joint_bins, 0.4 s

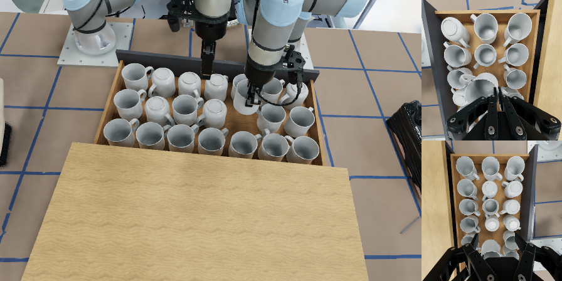R joints 127 -84 95 -101 -90 131, 348 50 260, 0 0 -100, -100 9 0, 87. L joints -99 -86 -116 -67 89 -95, 409 172 191, 0 -1 -100, 100 -9 0, 8. Camera 878 14 795, -49 7 -87, 2 100 7

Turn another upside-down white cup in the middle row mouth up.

127 128 129 128 128 128 255 128 128 128 128 128 128 0
